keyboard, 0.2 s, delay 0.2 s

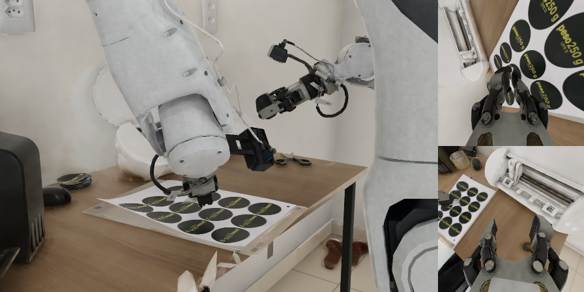R 95 171 1043, -88 47 1, 1 0 100, 71. L -30 267 769, 3 61 79, 27 76 -59, 0. Camera 310, 0 23 97, 100 0 0

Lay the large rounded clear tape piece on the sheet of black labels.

L> f2 w2 x1
